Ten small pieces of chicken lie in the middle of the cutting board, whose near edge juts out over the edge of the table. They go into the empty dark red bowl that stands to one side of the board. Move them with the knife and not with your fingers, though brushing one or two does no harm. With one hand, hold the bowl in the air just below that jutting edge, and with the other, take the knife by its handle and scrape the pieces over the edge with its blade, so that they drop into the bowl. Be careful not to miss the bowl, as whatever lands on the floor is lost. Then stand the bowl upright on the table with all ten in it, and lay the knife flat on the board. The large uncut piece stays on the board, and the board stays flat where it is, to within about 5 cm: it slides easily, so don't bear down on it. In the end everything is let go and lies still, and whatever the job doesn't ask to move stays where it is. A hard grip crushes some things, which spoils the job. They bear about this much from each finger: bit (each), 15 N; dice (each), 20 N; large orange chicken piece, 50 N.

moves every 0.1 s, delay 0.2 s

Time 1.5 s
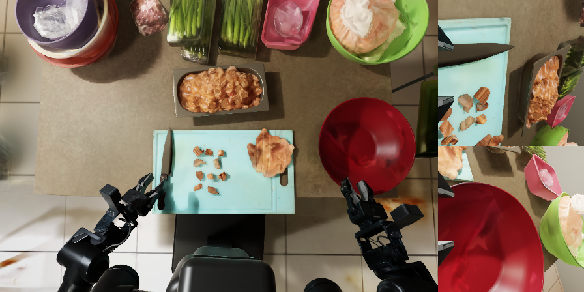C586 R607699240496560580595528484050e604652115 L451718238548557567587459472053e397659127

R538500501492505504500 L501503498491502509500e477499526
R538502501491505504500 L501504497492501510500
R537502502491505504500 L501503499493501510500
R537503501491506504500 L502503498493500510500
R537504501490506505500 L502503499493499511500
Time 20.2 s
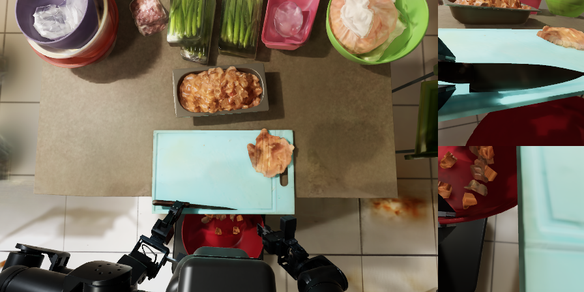C586 R544759190456584531590542511005e589664111 L467728217540556573491581443027e377663178

R539505495 L501495523495499499490e497492504
R539504494 L500496521492498499490e496491505
R539504493 L499496518491498499490
R538503490 L500495515491498499490
R538501487 L500495512490498499490
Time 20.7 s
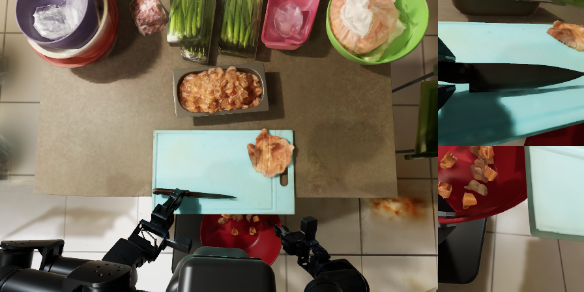C586 R563761189457584531590542511005e595658111 L467728226538566565492572431027e376660181

R537501485 L500496510490498498490
R536499482 L500495512491498499490
R536497480 L500496512491498499490
R535497479 L502496511491498498490
R534495478 L501495512491498499490
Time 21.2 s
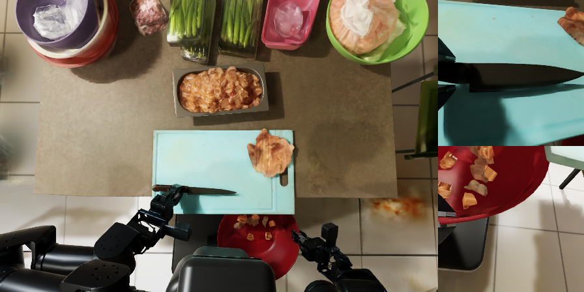C586 R579760183456584532590542511005e598650110 L466729229537579549496554416027e375657186

R533492477 L500495512490498499490
R533492476 L502495512491499499490
R532489477 L501496513492498499490
R532487478 L501498511490498499490
R531486479 L500498512490498499490
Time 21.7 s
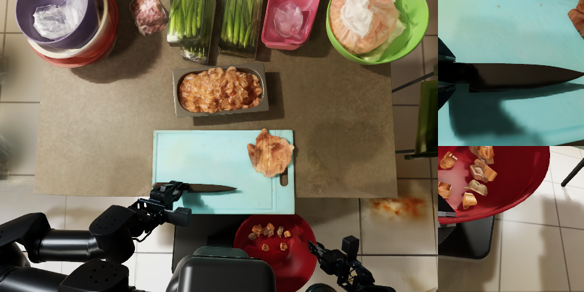C586 R594755173456584532590542512005e598641108 L466729231537587532499534406027e376657191

R530483482 L500498512490497499490
R530479486 L500498511490497499490
R530478489 L501498511490498499490
R529477495 L500500510490498499490
R527475501 L501502510491498499490
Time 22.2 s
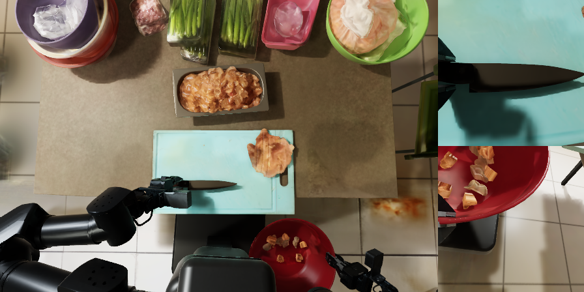C586 R606746167456584531590542512005e598633108 L466730233537592514502514401027e378659195

R526475504 L501503509491498499490
R523475510 L501504506495499499490
R522474514 L500506505
R520475517500501498495 L501507502
R520476518500503498495 L501505500
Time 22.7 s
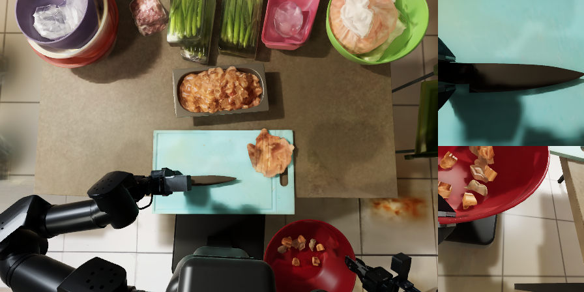C586 R617733170457585531590542510005e600627109 L466731236538593502505501400027e380662199

R519476520499504499495 L502503500
R519477521499504499495 L501503500
R519479524500505499495 L501502500
R519480526500507499495
R519481527500507498495
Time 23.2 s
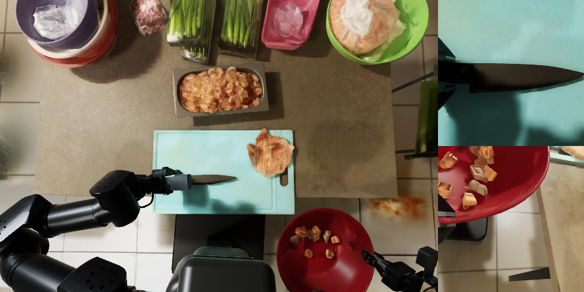C586 R626720181459585534591542502005e605624112 L466734237538593502505500400027e380663199

R518484530500507498495
R517487532500508498495
R517487533501508499495
R516490534501509499495
R515494536501510498495
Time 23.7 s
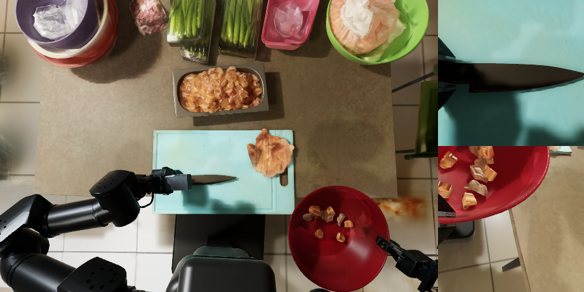C586 R633713194465585539590542490005e611627117 L466734237538593502505500400027e380663199

R512494536501509499495
R512496537501509500495
R512499538501509499495
R510500536501509499495
R508502535500508500495
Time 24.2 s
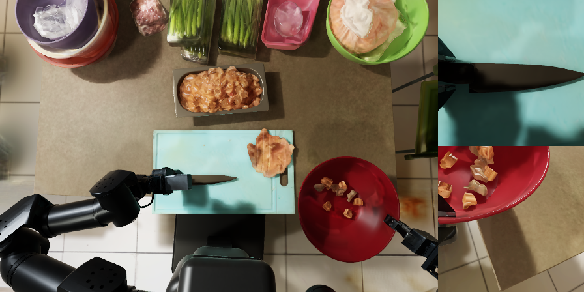C586 R639711213475585545587541472005e620634127 L466734237538593502505500400027e380663199

R508503536500507500495
R508503536501507500495
R508504536500506500495
R508505534500505499495
R506504531500504499495
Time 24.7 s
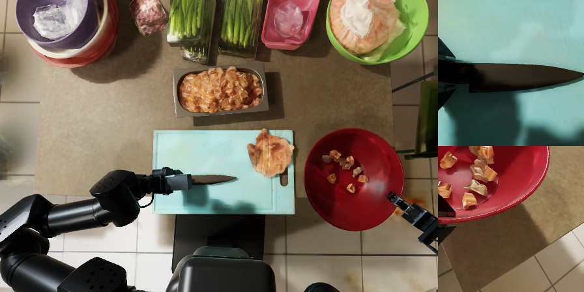C586 R643713231481585548582541460005e627638137 L466734237538593502505500400027e380663199

R505502521500503500495
R505501518
R505502516500502499495
R504501515
R503500512
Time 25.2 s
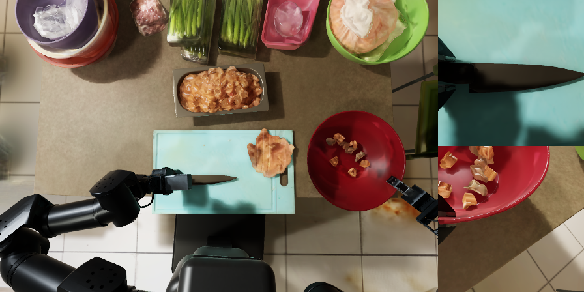C586 R645715242484585549580541456005e631638147 L466734237538593502505500400027e380663199

R504500510
R503500507
R503502505
R502503506 Le500496504
R503504506 Le500496504
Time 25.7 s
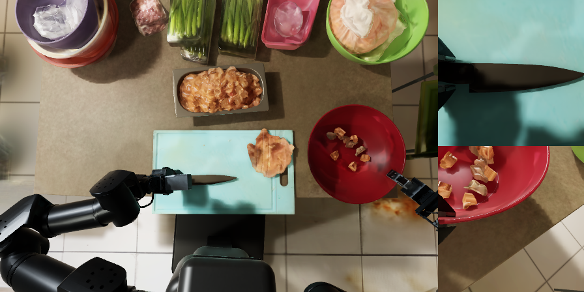C586 R645716245484585549580541456005e632638150 L466734237538593502505500400027e380663199

R503504505 L498500501
R503502503
R502500502
R502500501
R502500501
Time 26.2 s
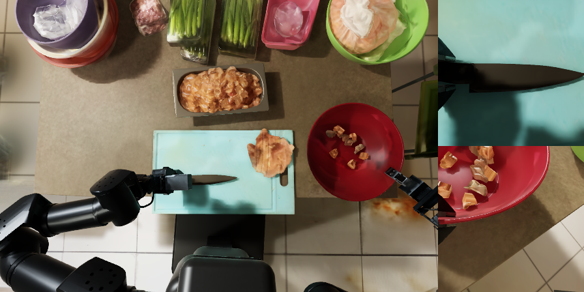C586 R645718247483585550580541456005e633638152 L466734237538593502505500400027e380662199

R503500501
R503500501
R502500500
hold
hold
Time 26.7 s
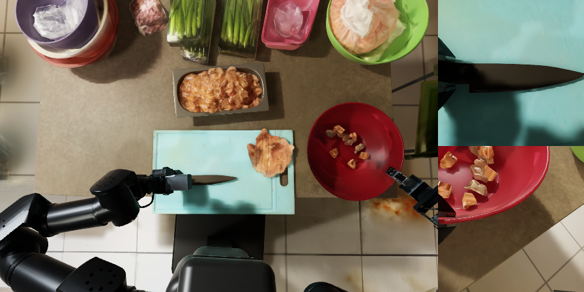C586 R645718248484585550580541456005e633638152 L466734237538593502505500400027e380662199

R501500499500501500540 L500499500500500500540
R501499499500501500540 L500499500500500500540
R500498498500500500540 L500497500500500500540
R500497498500500500540 L499496500500500500540
R502486492500500500540 L496484501500500500540
R504475485500500500540 L494473500500500500531
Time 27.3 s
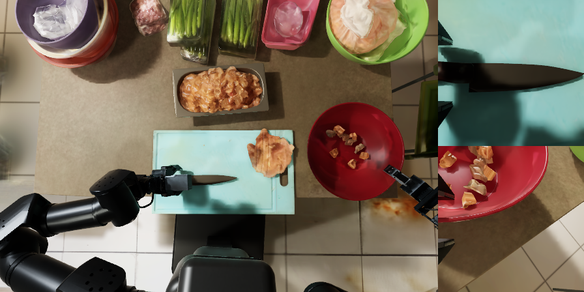C586 R646717247485585550580541455052e632638151 L466733236538593502505500400069e380661199

R507464482501501500532 L493463503501500501516
R508459479501501500519 L492459502501500501505
R506474488501500500508 L496474505
R503492497 L498491505
hold
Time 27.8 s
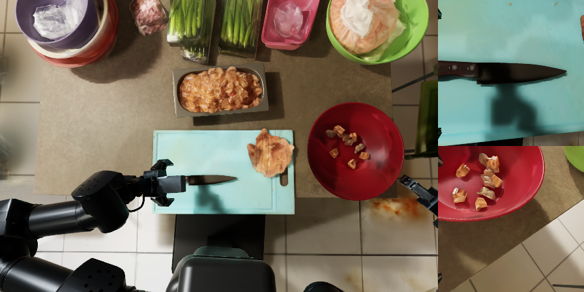C586 R648703239484586549580541455105e630638145 L463719236537593501505499400106e377655200

hold
hold
hold
hold
hold
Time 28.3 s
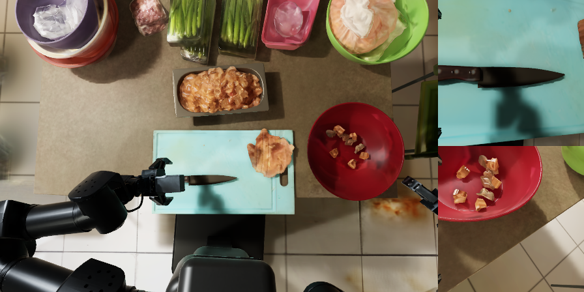C586 R649702238484585550580541455106e630638145 L463717237537593502505500400106e377654200

hold
hold
hold
hold
hold
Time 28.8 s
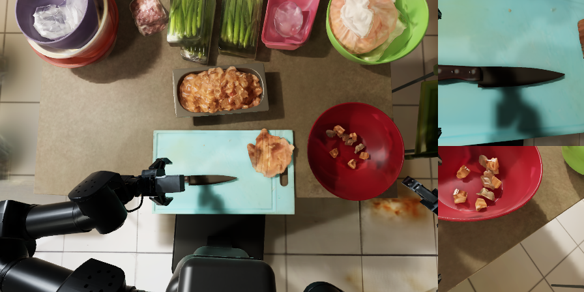C586 R649702238484585550580541455106e630638145 L463717237537593502505500400106e377654200

hold
hold
hold
hold
hold
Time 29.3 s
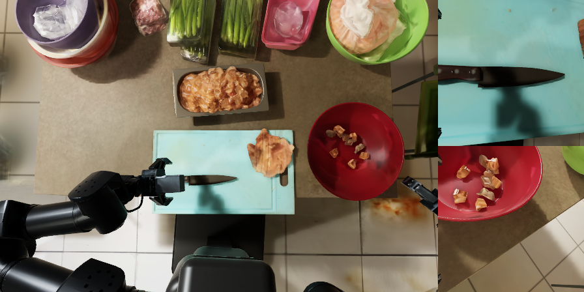C586 R649702238484585550580541455106e630638145 L463717237537593502505500400106e377654200

done
